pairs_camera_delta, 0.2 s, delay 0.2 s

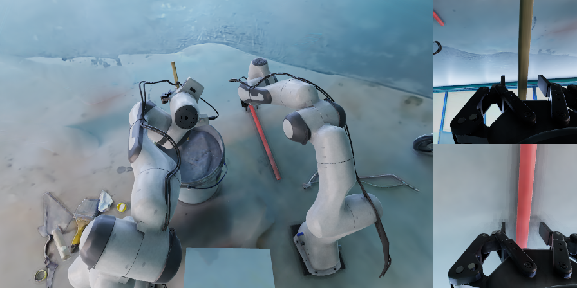R 196 -203 1587, 0 50 87, -97 21 -12, 60. L -150 -209 1128, -19 -39 90, -97 19 -12, 59. Camera 1283, 0 -50 -86

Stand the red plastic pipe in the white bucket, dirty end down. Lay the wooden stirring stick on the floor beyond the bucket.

R: position x=+0 y=+0 z=+0 rotation rx=-0.1 ry=-0.1 rz=-0.1 grip=-40 | L: position x=+0 y=+0 z=+0 rotation rx=-0.1 ry=+0.0 rz=+0.1 grip=-40
